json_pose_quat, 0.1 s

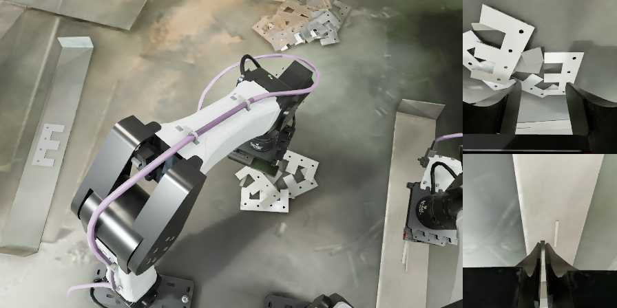R 189 -320 62, 12 -11 -99, -10 -99 10, 4. L 297 -50 48, 1 -4 -100, 97 -26 2, 53. Camera 67 4 696, 33 6 -94, 17 -99 0
{"right": {"position": [0.189, -0.320, 0.062], "rotation": [0.053, 0.996, -0.045, 0.063], "gripper": 0.004}, "left": {"position": [0.297, -0.050, 0.048], "rotation": [0.018, 0.794, 0.608, -0.009], "gripper": 0.053}}

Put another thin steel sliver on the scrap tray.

{"right": {"position": [0.188, -0.318, 0.063], "rotation": [0.048, 0.995, -0.042, 0.075], "gripper": 0.000}, "left": {"position": [0.308, -0.059, 0.060], "rotation": [0.037, 0.788, 0.614, 0.014]}}
